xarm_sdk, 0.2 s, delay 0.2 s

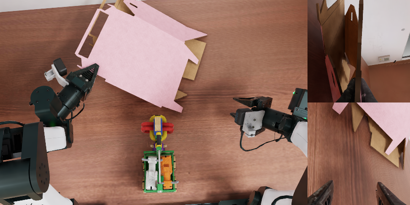R 292 -231 88, 54 67 -51, 76 -14 63, 45. L 420 179 152, 81 -58 -10, -9 -29 95, 2. Camera 38 20 909, 33 -1 -94, -7 -100 -1
right.set_servo_cartesian([292.5, -231.1, 87.8, 129.0, -35.7, 115.6])
right.set_gripper_position(396)
left.set_servo_cartesian([419.9, 179.0, 152.5, 96.2, -16.5, 52.4])
left.set_gripper_position(22)

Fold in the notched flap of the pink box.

right.set_servo_cartesian([292.5, -231.3, 87.7, 129.0, -35.7, 115.5])
right.set_gripper_position(387)
left.set_servo_cartesian([432.2, 126.3, 133.6, 94.7, -11.1, 47.3])
left.set_gripper_position(0)
